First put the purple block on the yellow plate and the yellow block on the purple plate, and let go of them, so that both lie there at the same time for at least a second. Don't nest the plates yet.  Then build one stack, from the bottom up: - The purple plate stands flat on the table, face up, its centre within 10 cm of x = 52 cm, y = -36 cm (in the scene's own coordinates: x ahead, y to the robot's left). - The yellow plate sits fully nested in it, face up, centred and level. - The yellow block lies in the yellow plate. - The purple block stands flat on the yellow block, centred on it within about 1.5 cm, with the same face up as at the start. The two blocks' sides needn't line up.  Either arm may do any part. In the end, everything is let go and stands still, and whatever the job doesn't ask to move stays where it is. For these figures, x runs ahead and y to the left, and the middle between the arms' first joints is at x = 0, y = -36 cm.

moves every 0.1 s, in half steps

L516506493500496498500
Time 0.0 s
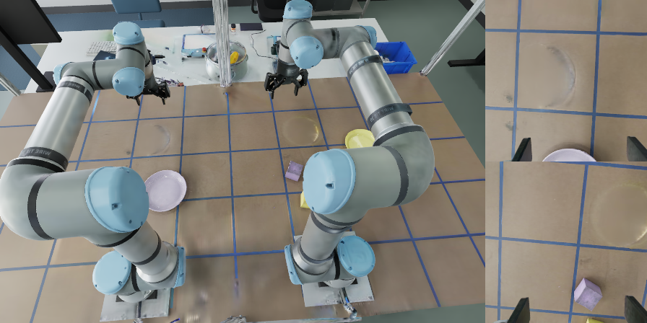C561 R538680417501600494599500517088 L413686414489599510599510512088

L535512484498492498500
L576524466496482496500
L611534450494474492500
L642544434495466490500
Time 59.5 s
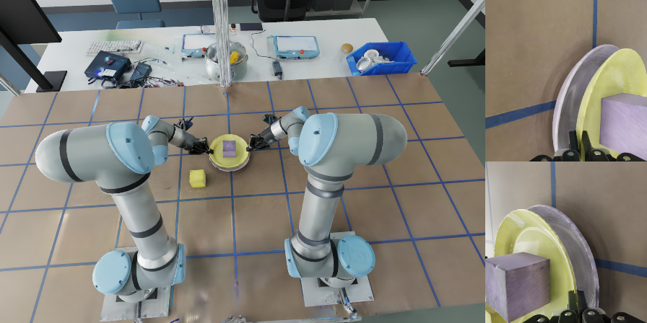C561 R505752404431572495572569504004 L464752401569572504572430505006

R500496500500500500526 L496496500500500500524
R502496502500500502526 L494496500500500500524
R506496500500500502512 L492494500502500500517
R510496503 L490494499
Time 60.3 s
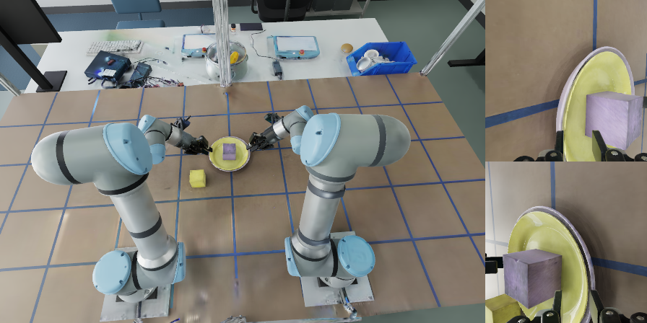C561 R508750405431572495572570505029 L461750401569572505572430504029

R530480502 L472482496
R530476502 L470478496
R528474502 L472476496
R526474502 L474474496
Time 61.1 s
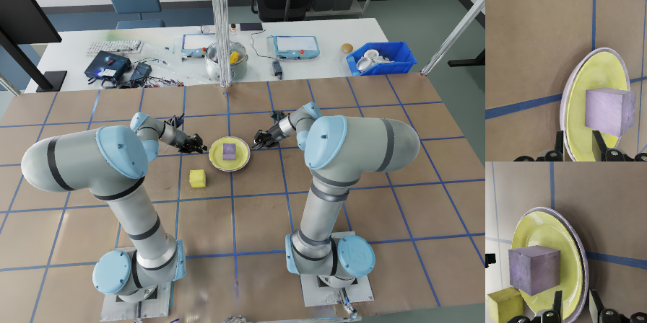C561 R513746405430572495572570505029 L456746400569572505572430505029

R502498502
hold
hold
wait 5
R504482500500500498540 L496482500500500500540
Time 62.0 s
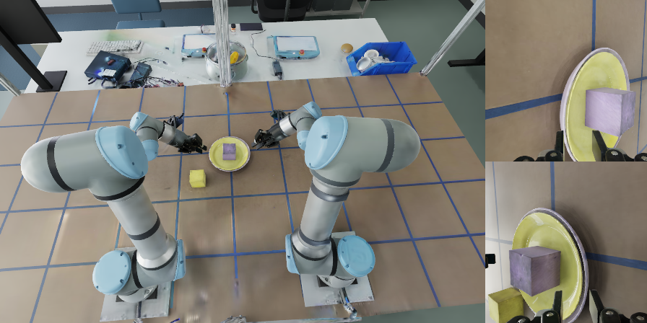C561 R513746405430572495572570505029 L456745400569572505572430505029

R508464500500500498540 L492464498500500500540
R500442500501500488540 L485444485497500510540
R490426499501502480540 L480430471497500520540
R456438497502502458540 L478444439496500542540
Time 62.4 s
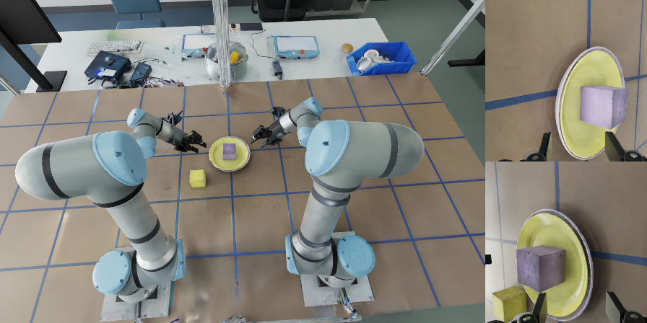C561 R513740405434575495574567505064 L454740399567574504574433505061

R424452496504504440529 L479460411496500562534
R398468496505504422519 L483480385495500578519
R380478497505506412519 L484492371495500590518
R376482497505506410506 L484498371495500590513
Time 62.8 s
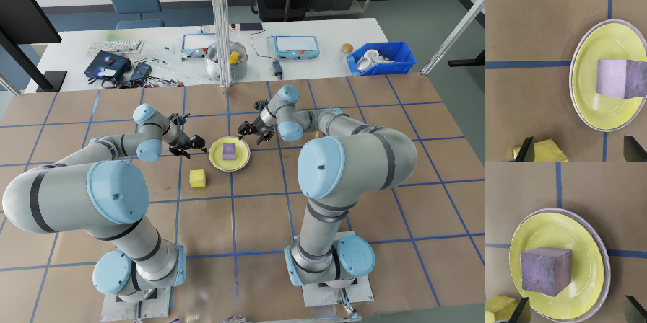C561 R503736405458591496591542504087 L452737386542591502591458506085

R378488495505506412500 L483500377497500588500
R396490496506506428500 L484500397498500572500
R416492495505504442500 L487500417499500558500
R440494496504502458500 L489500441500498542500
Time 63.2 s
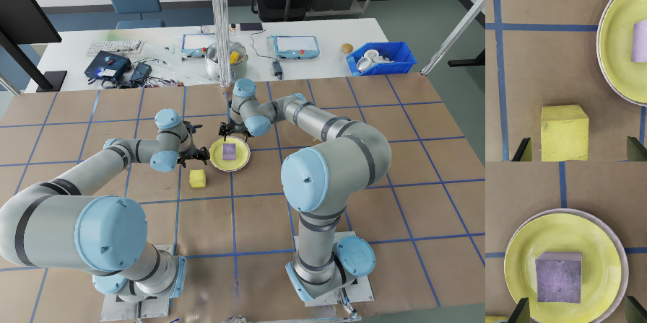C561 R490734404489599499599511502088 L451737374511599500599489506087

R458496496504502470500 L494500458498498530500
R472498496501500480500 L496500472499500520500
R480500497501500488500 L497502480499500512500
R488502497500500492500 L499502488500500508500
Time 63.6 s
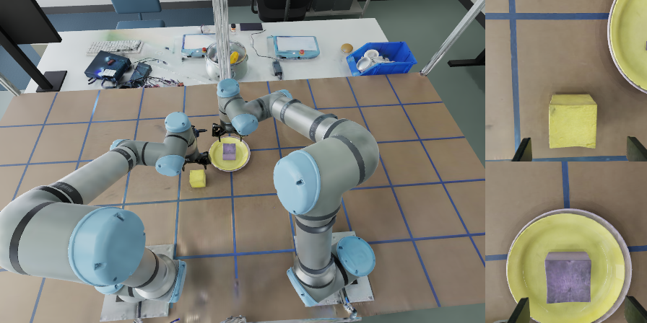C561 R486734404499600500600501502088 L450736370501600500600499507087

R492502500 L500502492
R496502500 L500502494
L500502496
hold
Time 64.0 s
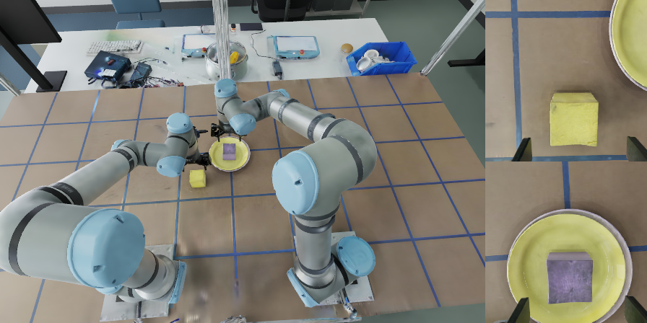C561 R485734404500600500600500502088 L450737369500600500600500507087

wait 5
R498522500
R496542498500498500500
R494572498
R494598498
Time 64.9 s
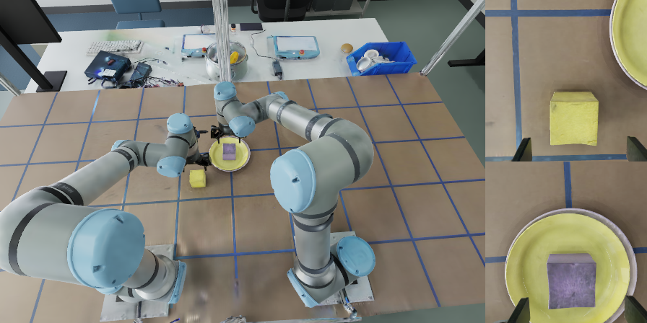C561 R485738404500600500600500502088 L450737369500600500600500507087

R496600498
R498598498
R500578498
R500560498
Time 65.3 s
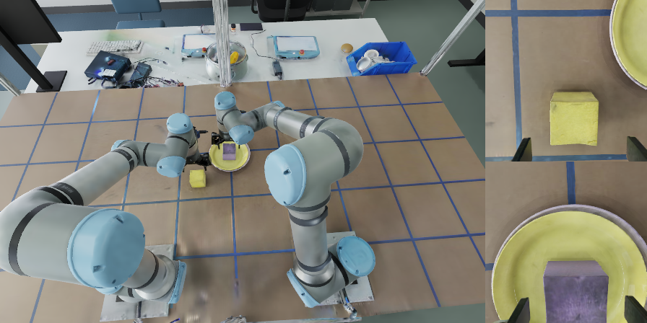C561 R484749404500600500600500503088 L450737369500600500600500507087

R500542498
R500528498
R500518498
R500510498
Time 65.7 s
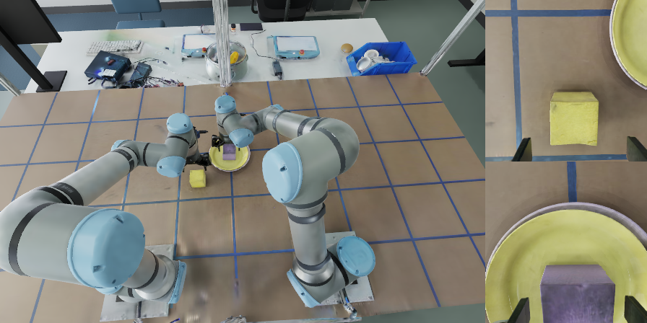C561 R484753404500600500600500503088 L450737369500600500600500507087

R502506498
R502504498
hold
hold
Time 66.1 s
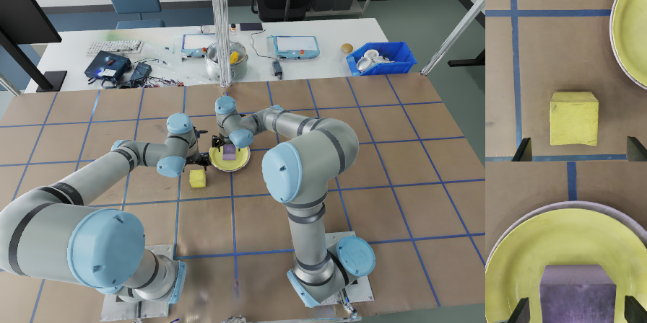C561 R484754404500600500600500503088 L450737369500600500600500507087

hold
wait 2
R500498500500498500460
R500498500500498500460
R500498500500498500460
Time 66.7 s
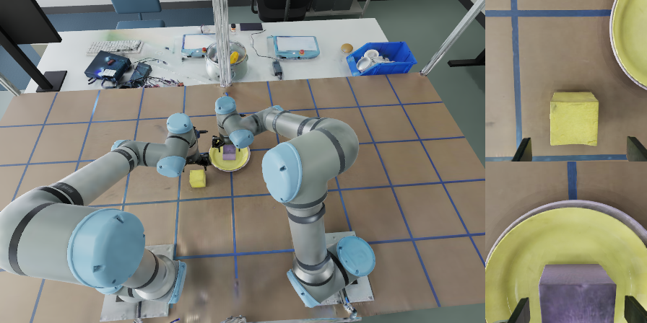C561 R484754404500600500600500503080 L450737369500600500600500507087

hold
R500498500500500500460
R500498502500500500460
R500478502500500500460
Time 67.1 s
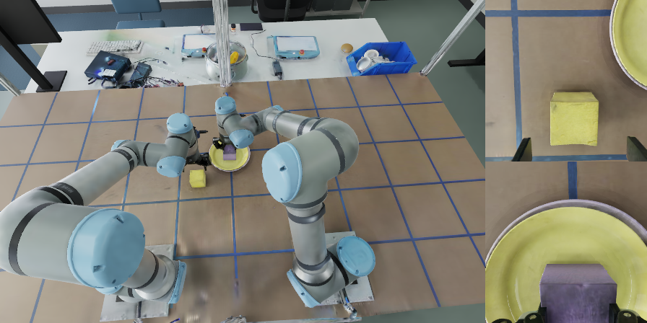C561 R485754404501600500600499504051 L450737369500600500600500507087

R500458502500500500460
R504410502500500500460
R508368502
R544352505
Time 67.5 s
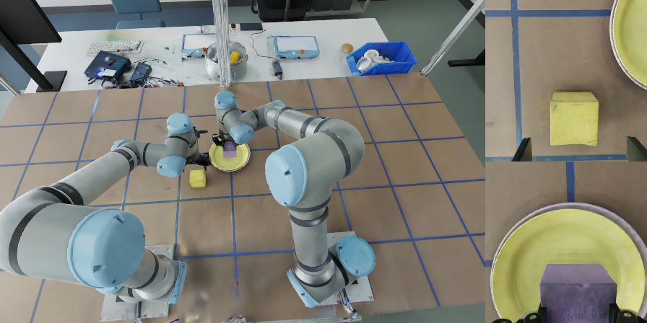C561 R485745404501600499600499504051 L450737369500600500600500507087

R576346506
R624380509
R660412511502498502490
R688448511
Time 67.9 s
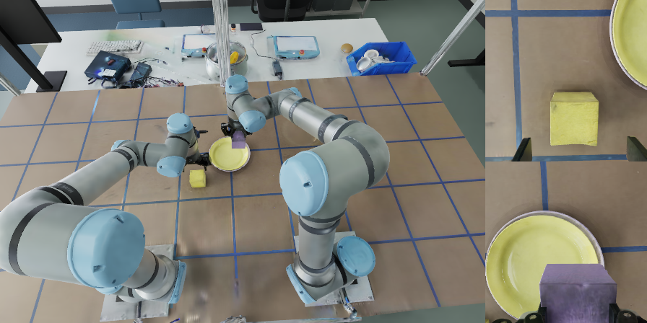C561 R498730405501600500600499504051 L450737369500600500600500507087

R702474510
R710488510500498500490 L500520498
R714494511 L500540496
R708498510500496500490 L500572494
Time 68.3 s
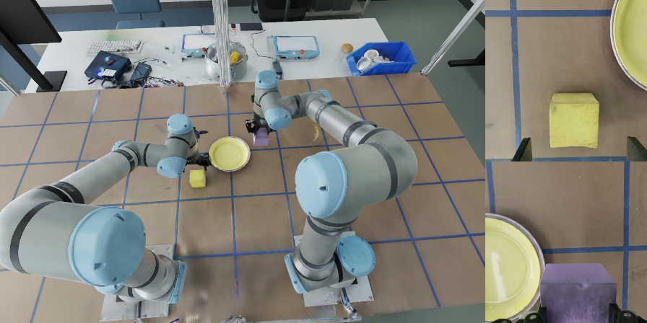C561 R523727407500600500600500505051 L450739369500600500600500507087

R700500510 L500596492498498500500
R668500508 L500600494
R636500506 L500598496
R598500504 L500578496
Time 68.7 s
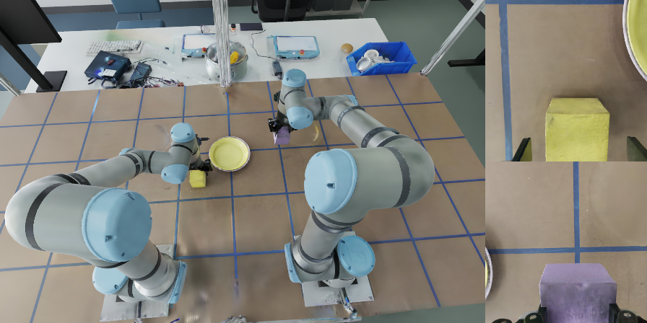C561 R544727408500600500600500506051 L450750369500600500600500507087

R568500504 L500560496
R544500503 L500540496
R528500502 L500528498
R516500501 L500516498
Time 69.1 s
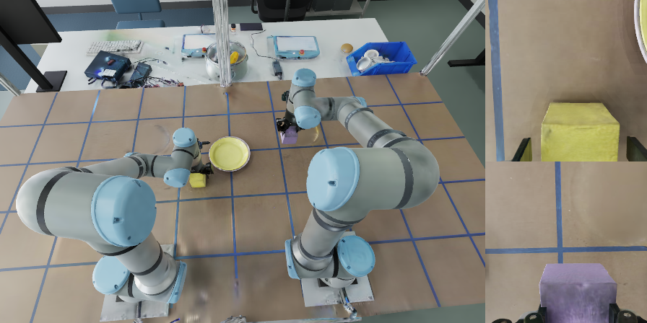C561 R551727408500600500600500506051 L450755369500600500600500507087

R508500500 L500510498
L500506498
L500504498
hold
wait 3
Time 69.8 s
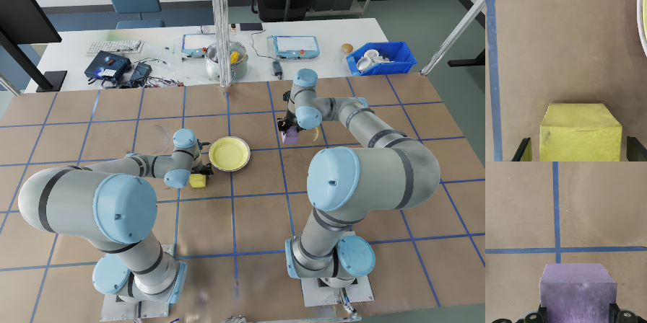C561 R552727408500600500600500506051 L450756368500600500600500507087

L500500500500500500460
L500498500500500500460
L500498500500500500460
hold
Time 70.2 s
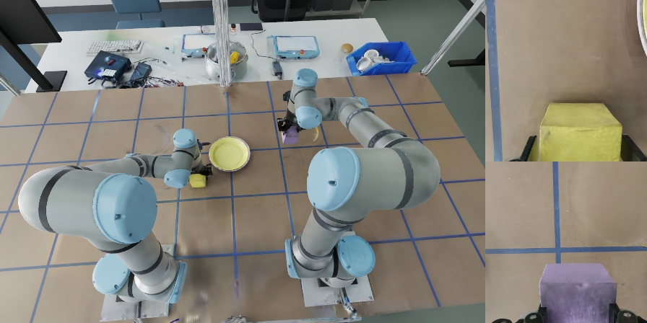C561 R552727408500600500600500506051 L450756368500600499600500507070

L500498500500500500460
L500498500500500500460
L500478502502500500460
L502458504502500500460
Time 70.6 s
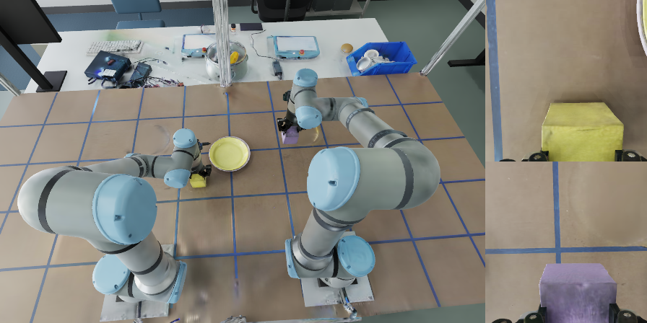C561 R552727408500600500600500506051 L450756368500600499600500508051

L521424523502500500460
L540396542
L574402576
L600418606
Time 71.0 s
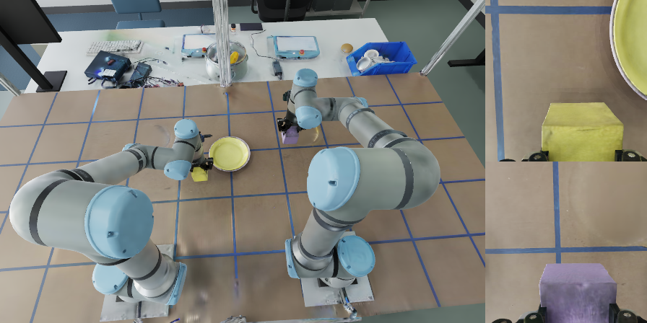C561 R552727408500600500600500506051 L454746373500600500600500508051

L623446629
L638470642
L638490642
L634502636498502500490
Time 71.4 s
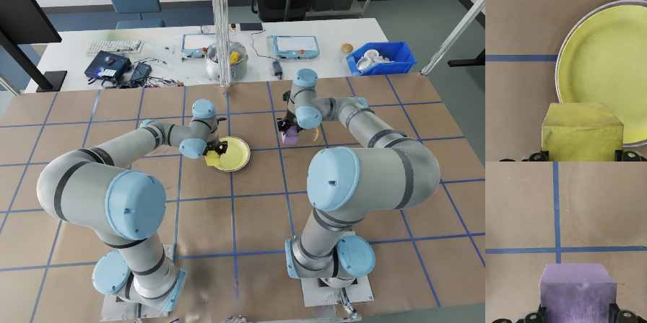C561 R552727408500600500600500506051 L469740389500600500600500508051

L612512611
L589518587
L563520560
L542520539
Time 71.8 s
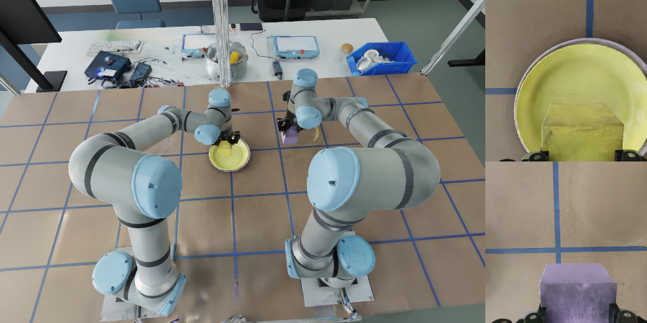C561 R552727408500600500600500506051 L481742401500600500600500507051

L525516523
L515514513
L510510507
L506508504
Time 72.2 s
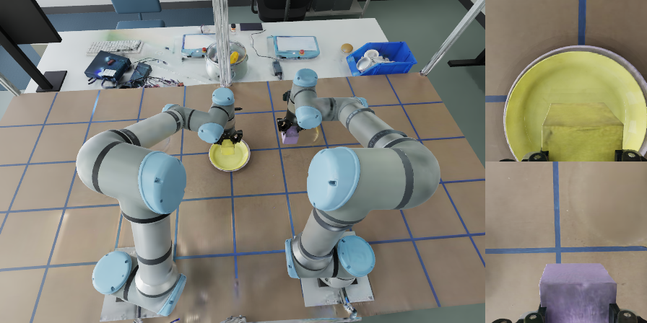C561 R552727408500600500600500506051 L483743403500600499600500507051

L504504502
L504504502
hold
hold
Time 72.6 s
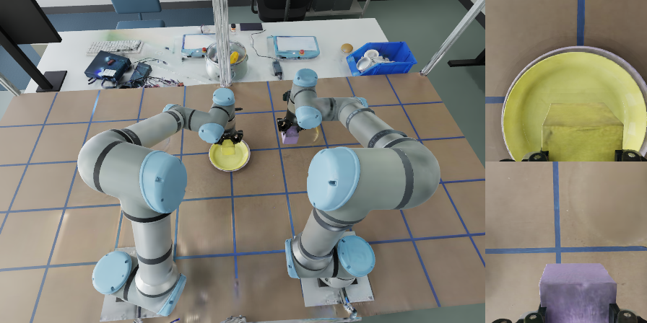C561 R552727408500600500600500506051 L483744403500600499600500507051

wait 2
L502514496
L504530492
L504546492
L503556490
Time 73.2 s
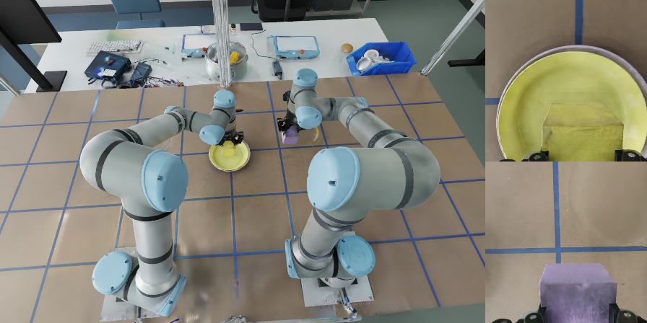C561 R552727408500600500600500506051 L484747403500600500600500507051

L500550494
L500542494
L498530496
L498522496
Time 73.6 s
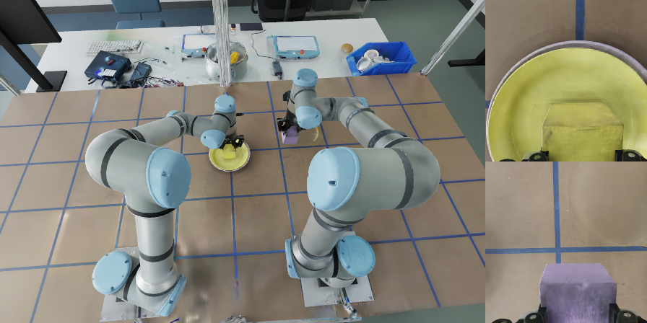C561 R552727408500600500600500506051 L484752403500600500600500507051

L498514498
L498510498
L498506498
L498504498
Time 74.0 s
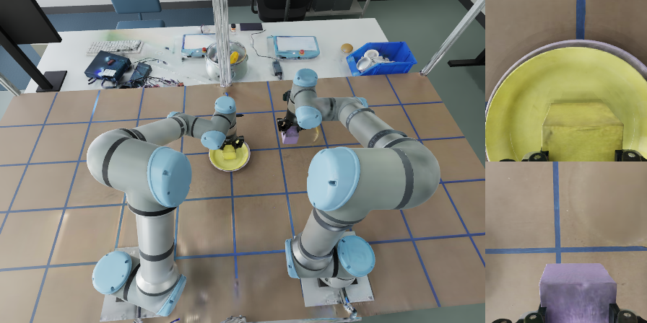C561 R552727408500600500600500506051 L484753402500600500600500507051

hold
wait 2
L498500498500500500537
L498500500500500500537
L500478500500500500537
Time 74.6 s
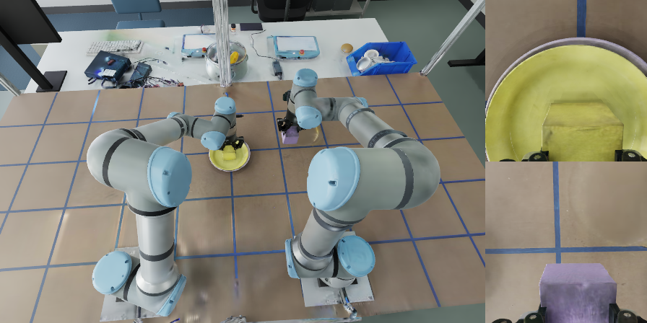C561 R552727408500600500600500506051 L484754402500600499600500507051

L500454500502500500537
L492404500502500500535
L486360501502500500520
R482502497 L444344499502500500505
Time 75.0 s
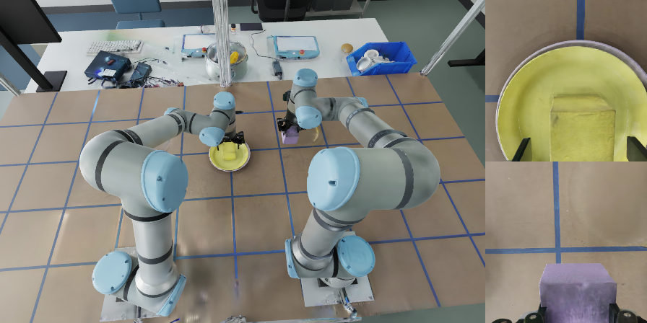C561 R552727408500600500600500506051 L483745402500600500600500507087

R464502494 L404340498
R421502487 L358372496
R383502481 L322404491
R347504475 L298436488
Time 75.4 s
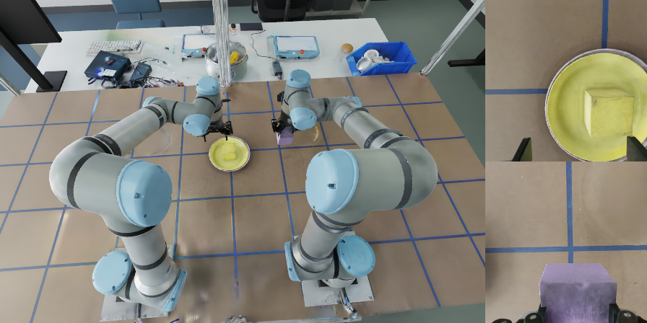C561 R544728407500600500600500506051 L468728402500600500600500507087

R323504470 L286456487
R310504467 L280466487
R302504464 L279470485
R300504464 L281474485
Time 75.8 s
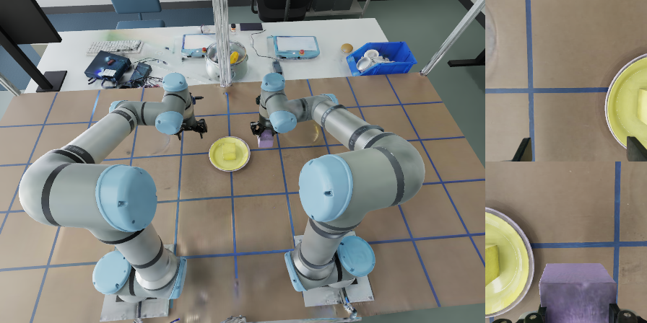C561 R522728404500600500600500506051 L442724401500600500600500507087

R298506462 L284476485
R308506465 L316480487
R320506465 L348482489
R351504471 L390486492
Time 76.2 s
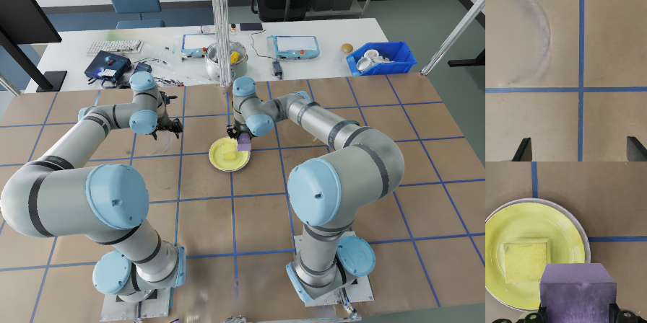C561 R499728400500600500600500506051 L419722399500600500600500507087

R381504477 L422490493
R417502483 L450492497
R443502489 L468494498
R462502492 L482496499
